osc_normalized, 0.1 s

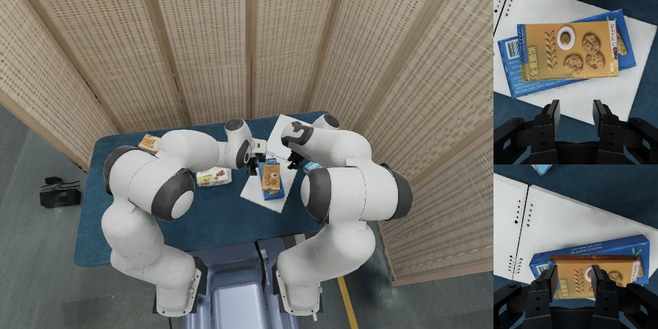R 464 -244 143, 3 29 -96, -100 9 0, 36. L 435 -75 133, -3 -26 -96, -99 11 0, 35. Camera -118 -22 1135, 50 -1 -87, -1 -100 1

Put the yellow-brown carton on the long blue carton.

[-0.002, -0.001, 0.000, 0.000, 0.000, 0.000, 0.17, 0.002, 0.003, 0.002, 0.000, 0.000, 0.000, 0.17]
